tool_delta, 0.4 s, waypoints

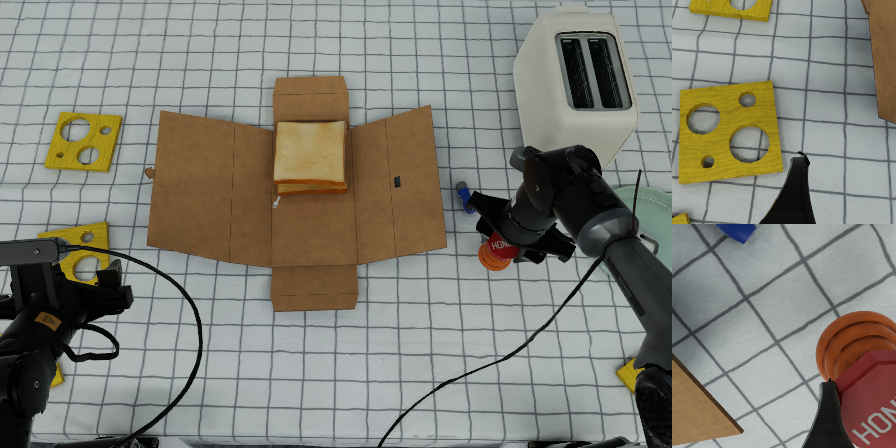R 236 757 294, -1 100 3, 84 2 -54, 43. L -306 665 222, -6 70 71, 100 0 8, 66. Camera 857, 0 92 39, 100 0 0

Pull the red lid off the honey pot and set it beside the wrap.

R498500491500500500457 L500500500500500500499
